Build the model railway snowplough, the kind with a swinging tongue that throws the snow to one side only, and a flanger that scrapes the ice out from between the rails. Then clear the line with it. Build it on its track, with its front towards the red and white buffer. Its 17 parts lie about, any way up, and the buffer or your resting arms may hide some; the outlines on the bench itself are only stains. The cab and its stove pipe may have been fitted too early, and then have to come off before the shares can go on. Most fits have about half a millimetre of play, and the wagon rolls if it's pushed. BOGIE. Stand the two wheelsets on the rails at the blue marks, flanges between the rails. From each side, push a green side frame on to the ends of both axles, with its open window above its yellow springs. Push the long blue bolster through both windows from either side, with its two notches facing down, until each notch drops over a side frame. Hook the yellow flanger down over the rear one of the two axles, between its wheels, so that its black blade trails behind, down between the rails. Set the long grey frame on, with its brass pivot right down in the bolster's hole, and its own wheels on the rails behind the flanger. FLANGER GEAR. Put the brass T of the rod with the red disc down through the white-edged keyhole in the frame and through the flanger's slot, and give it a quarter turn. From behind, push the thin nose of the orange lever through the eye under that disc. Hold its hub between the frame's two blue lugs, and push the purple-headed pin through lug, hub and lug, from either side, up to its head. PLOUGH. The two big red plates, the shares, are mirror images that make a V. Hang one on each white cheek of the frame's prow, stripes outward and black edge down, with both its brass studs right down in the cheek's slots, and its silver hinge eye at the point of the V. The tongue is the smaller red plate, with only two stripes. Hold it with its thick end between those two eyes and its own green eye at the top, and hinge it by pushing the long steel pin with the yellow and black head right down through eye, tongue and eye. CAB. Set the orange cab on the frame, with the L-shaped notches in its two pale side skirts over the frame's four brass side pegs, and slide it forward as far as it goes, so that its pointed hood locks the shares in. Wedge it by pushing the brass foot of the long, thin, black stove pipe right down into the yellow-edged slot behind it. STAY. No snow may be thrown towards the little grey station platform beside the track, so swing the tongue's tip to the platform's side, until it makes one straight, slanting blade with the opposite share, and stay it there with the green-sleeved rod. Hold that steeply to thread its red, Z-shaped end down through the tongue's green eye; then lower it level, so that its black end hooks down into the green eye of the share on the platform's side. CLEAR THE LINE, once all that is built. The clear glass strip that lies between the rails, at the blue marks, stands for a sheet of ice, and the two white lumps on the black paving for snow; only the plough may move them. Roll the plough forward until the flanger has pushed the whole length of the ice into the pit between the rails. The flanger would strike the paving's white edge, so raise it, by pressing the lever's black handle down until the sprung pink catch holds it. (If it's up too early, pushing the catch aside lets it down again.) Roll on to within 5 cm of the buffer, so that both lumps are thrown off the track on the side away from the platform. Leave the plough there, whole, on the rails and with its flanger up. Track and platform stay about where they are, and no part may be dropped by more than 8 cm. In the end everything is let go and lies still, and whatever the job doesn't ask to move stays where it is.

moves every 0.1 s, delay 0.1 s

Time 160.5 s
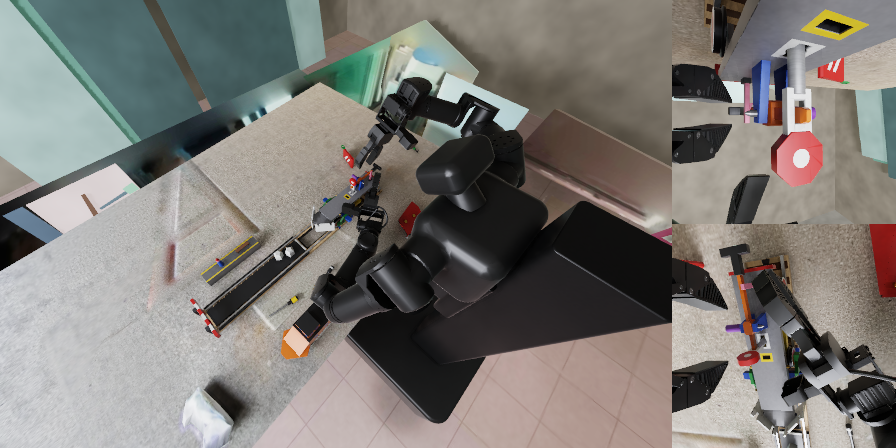C559 R526695438463592487429464440060e630656451 L543716443526499597500400499024e498705303

R559503473470518493500e571472485
R563513473474519490500
R563523470477517488500
R562529471480515487500
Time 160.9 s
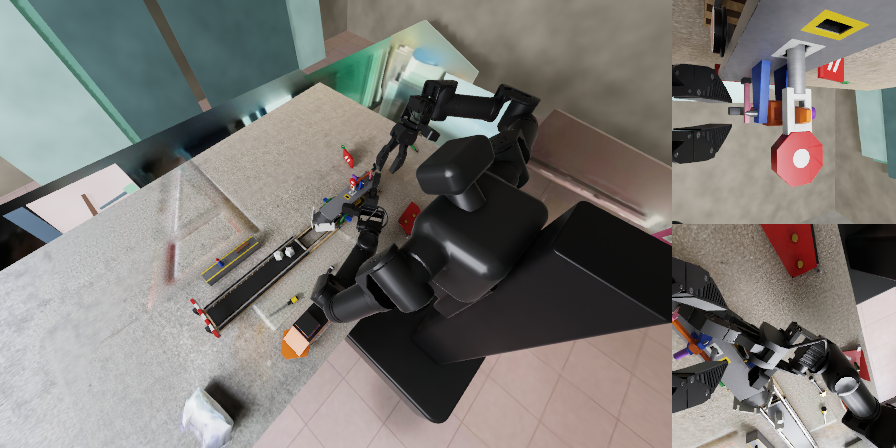C559 R548694426463583459415451478061e654644445 L543716443526499597500400499024e498705303

R559537469482511488500
R555541468484507489500
R544547468486504490500
R535550469487502492500
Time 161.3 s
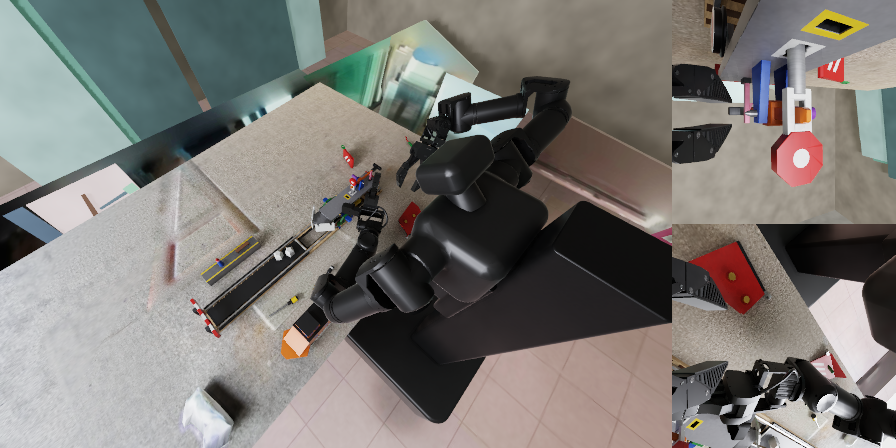C559 R567706415466577446408460501061e667630437 L543716443526499597500400499024e498705303

R522545475490500495500
R512539480494500497500
R504526487497500499500
R503517492
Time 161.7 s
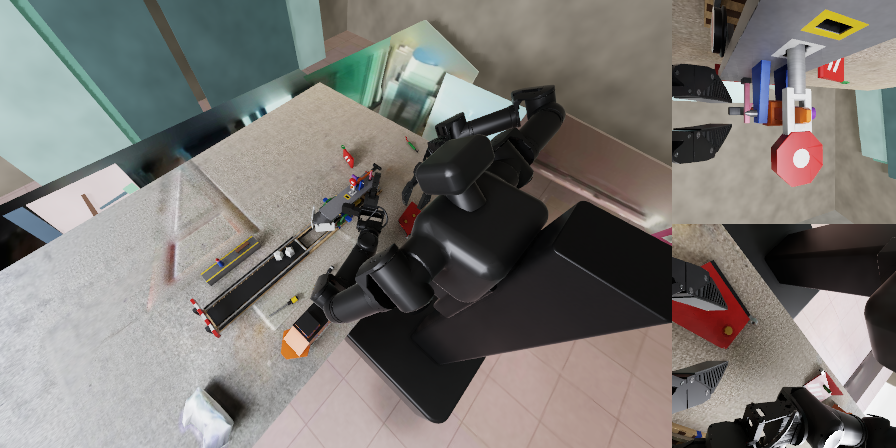C559 R576724406470572438406467506061e666635439 L543716443526499597500400499024e498705303

R501508496
R501503497
R501501498
R501501498
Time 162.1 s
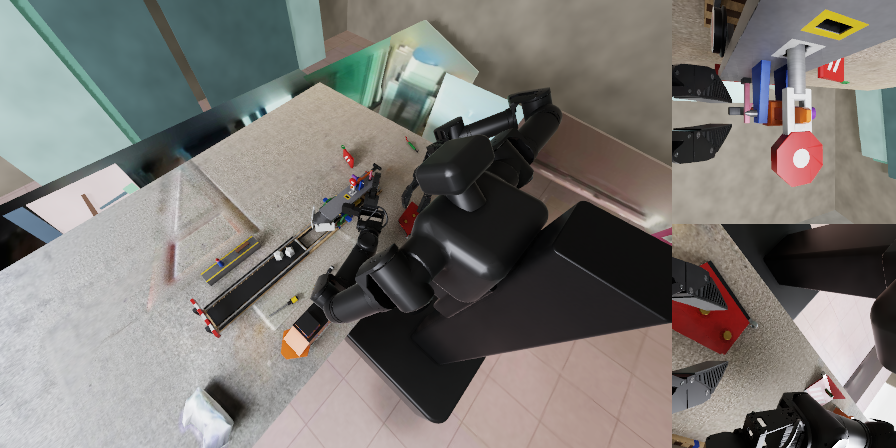C559 R576728404471572437406467507061e665638439 L543716443526499597500400499024e498705303

R501501498
hold
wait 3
R499503497500500500462
R497507494500500500462
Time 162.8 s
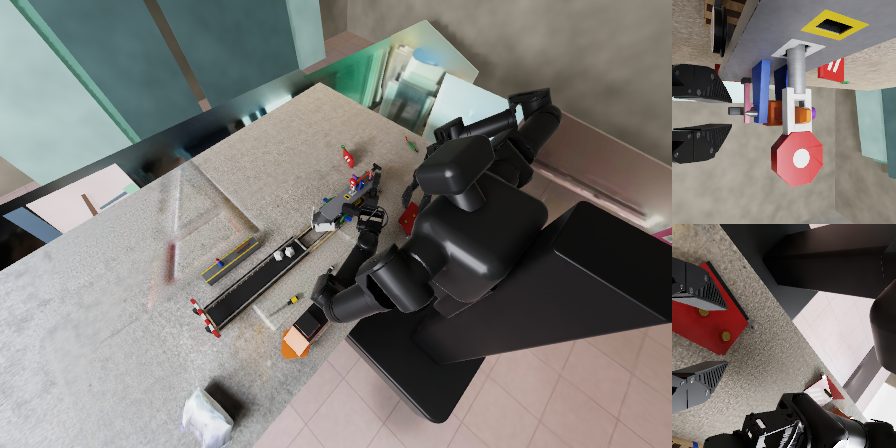C559 R577729404471572437406468507056e665639439 L543716443526499597500400499024e498705303

R494513487499500500472
R492517483499500500489
R494515483
R495512487
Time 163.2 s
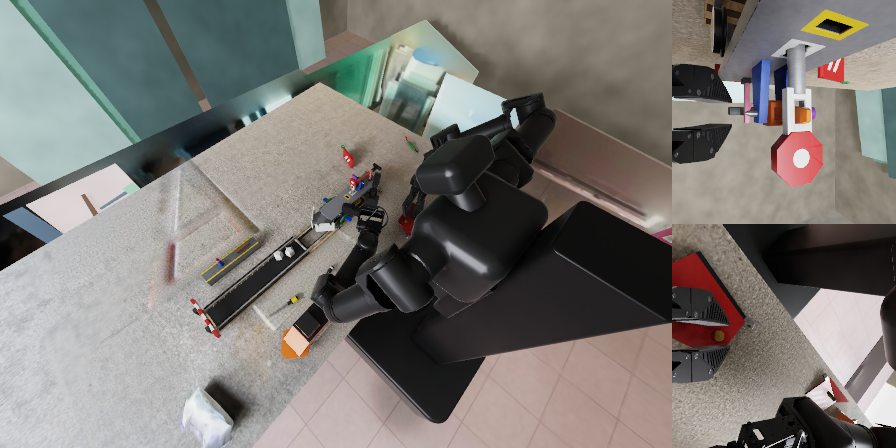C559 R574734399471572437406468507024e663643440 L543716443526499597500400499024e498705303

R496509490
R497507491
R498504495
R499501498
